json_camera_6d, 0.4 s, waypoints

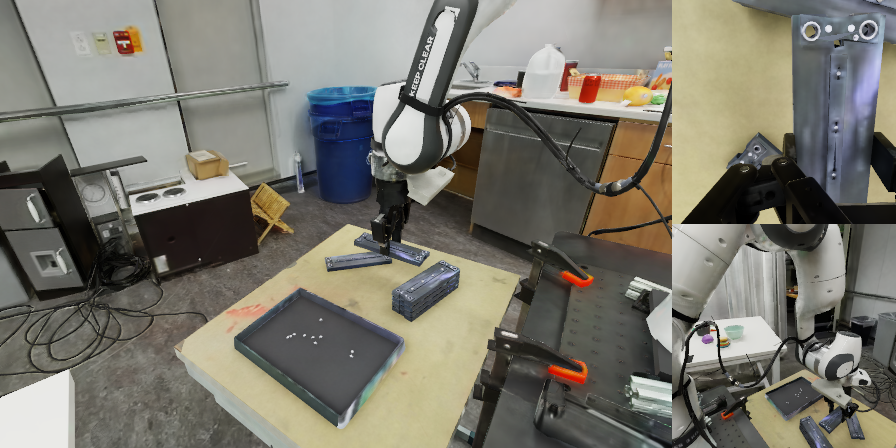R 124 48 789, 4 88 47, -58 40 -71, 53. Camera 398, -4 -88 -47
{"arm": {"position": [0.124, 0.048, 0.789], "rotation": [0.811, 0.246, -0.531, -0.584, 0.401, -0.706], "gripper": 0.053}}

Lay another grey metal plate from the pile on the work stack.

{"arm": {"position": [0.155, 0.051, 0.754], "rotation": [0.998, -0.062, 0.023, 0.049, 0.465, -0.884], "gripper": 0.013}}
